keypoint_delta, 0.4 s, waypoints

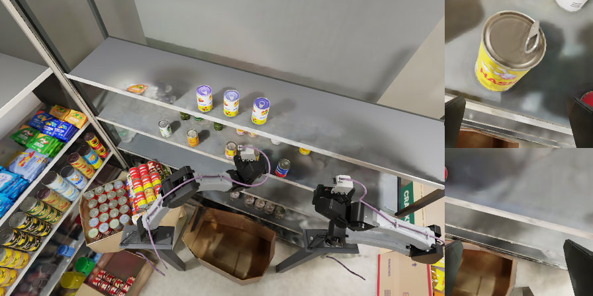R 434 952 389, 9 43 90, 99 0 -11, 87. L 149 1015 569, 26 37 89, 94 -30 -15, 87. Camera 1100, 0 84 54, 100 0 0

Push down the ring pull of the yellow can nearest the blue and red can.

R500500500500500500500500500 L469480514519472491525506501
